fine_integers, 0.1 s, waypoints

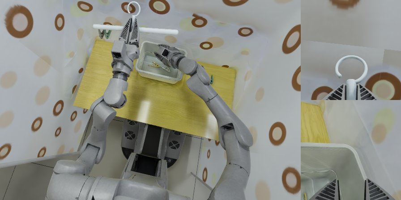R 692 74 182, 54 56 -63, 84 -33 43, 37. L 635 180 467, 100 3 1, 3 -99 12, 14. Camera 177 7 1087, 22 5 -97, 21 -98 0
69194,7420,18231,-21206,-17570,-13075,3718,63501,18043,46700,21644,1548,21847,1416

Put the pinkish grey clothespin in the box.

68488,7762,18190,-20686,-16048,-14688,4294,63560,17975,46642,21710,1525,21751,0
